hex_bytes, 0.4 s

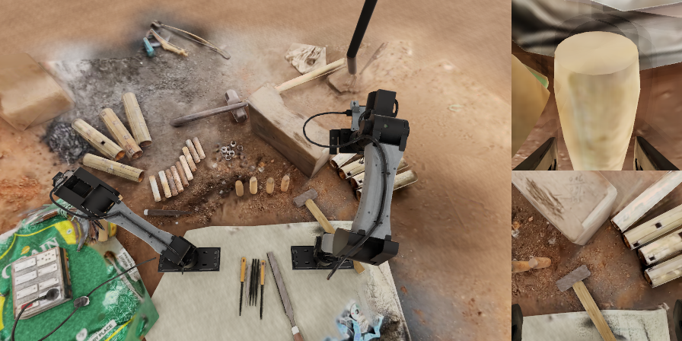R 272 662 430, 1 89 45, 100 0 -2, 98. L -601 1037 397, 13 98 14, -81 2 59, 49. Camera 1064, 0 89 46, 100 0 0

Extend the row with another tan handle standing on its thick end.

8008008008008008000007FE8048017F88027EED9B
